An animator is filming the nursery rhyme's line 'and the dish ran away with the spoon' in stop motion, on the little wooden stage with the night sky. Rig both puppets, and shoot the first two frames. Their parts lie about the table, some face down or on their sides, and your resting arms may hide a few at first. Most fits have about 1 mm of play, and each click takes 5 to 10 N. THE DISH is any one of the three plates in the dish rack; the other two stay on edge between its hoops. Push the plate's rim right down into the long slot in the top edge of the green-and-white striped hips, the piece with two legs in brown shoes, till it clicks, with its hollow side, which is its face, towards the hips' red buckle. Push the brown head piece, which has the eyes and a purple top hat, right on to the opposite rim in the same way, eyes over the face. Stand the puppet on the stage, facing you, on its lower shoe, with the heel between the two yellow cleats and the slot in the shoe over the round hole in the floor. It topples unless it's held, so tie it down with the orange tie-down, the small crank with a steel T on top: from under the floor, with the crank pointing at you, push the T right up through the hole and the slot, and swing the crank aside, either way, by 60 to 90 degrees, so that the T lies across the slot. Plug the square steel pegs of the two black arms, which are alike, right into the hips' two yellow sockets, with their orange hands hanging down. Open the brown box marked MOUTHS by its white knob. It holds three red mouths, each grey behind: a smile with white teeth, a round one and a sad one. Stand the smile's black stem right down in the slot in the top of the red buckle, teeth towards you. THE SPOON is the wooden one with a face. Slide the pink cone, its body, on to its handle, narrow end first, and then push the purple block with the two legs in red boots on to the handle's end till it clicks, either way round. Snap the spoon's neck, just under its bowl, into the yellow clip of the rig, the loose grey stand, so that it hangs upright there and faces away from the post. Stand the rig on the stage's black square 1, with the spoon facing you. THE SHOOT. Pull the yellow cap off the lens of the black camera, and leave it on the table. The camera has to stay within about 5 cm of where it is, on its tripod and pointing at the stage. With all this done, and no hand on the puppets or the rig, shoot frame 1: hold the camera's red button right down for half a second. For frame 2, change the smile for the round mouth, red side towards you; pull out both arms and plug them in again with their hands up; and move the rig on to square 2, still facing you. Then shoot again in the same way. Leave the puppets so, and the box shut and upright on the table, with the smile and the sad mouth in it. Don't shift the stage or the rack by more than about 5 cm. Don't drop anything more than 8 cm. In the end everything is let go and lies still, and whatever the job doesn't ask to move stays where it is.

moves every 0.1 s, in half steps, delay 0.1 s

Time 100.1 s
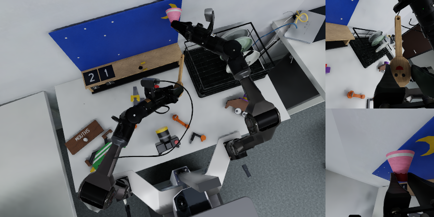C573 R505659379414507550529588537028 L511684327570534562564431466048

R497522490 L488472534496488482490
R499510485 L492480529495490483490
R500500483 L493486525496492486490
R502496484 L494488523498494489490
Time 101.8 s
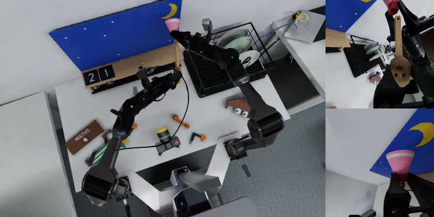C573 R505665374414509550530589535028 L509676337569523569553420474048

hold
hold
R502496494501500498490
R506496489501502496490
R509494486
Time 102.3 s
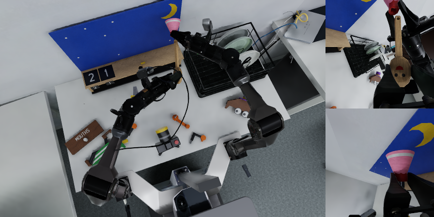C573 R505665373414509550530588536028 L509676337569524569553419474048

R510496484502504494490
R508500488502504494490
R506502496
R504504501
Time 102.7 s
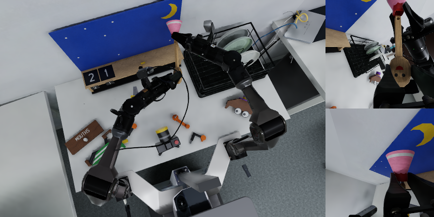C573 R506663371414510551532587537028 L509676337569524569553419474048

R503504503
R503504503
R503504503
R501502503
hold
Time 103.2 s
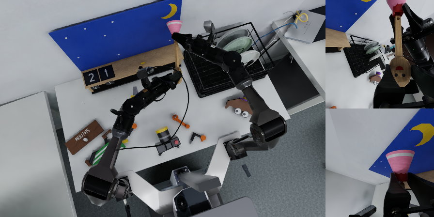C573 R507664371415511551533587537028 L509676337569524569553419474048

hold
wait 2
R501500498
R501502496
R501504492
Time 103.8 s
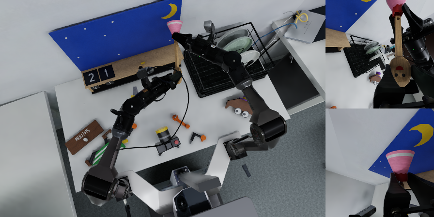C573 R507664371415511551534587536028 L509676337569524569553419474048

R501504490
R500504489
R500502489
R500504487
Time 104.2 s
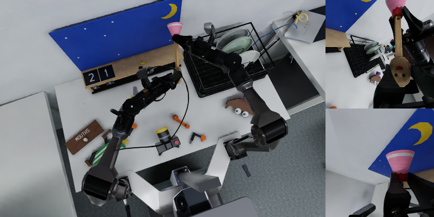C573 R507665369415512551534587536028 L509676337569524569553419474048

R501506485
R501506485
R501506485
R500502489
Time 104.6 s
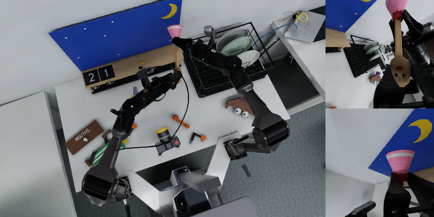C573 R507666367415512551534587536028 L509676337569524569553420474048

R500500494
hold
hold
hold
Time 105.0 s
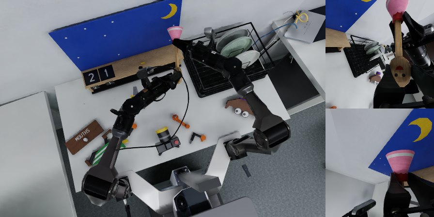C573 R507666366415512551534587537028 L509676337569524569553420474048

hold
R501506485
R502514469501500498490
R504518459
R503518455499502497490
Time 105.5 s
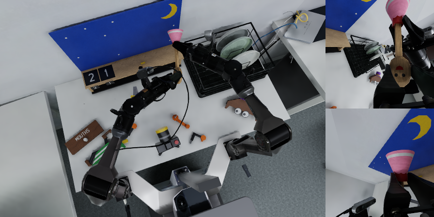C573 R508668362415512551534586537028 L509676337569524569553420474048

R504516459
R502514465
R502514471501500498490
R502510484
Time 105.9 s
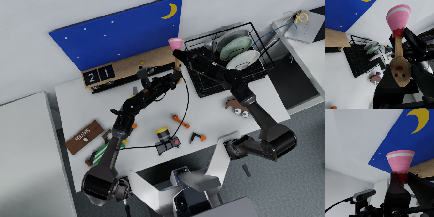C573 R508670356416513552535586536028 L509676337569524569553420474048

R501508485
R501506485
R502506484
R502506484
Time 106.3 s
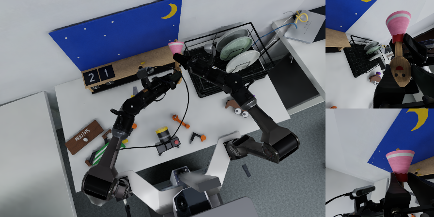C573 R508671353416513552536586537028 L509676337569524569553420474048

R499508485501502498490
R500506487
R500504494
R499502496
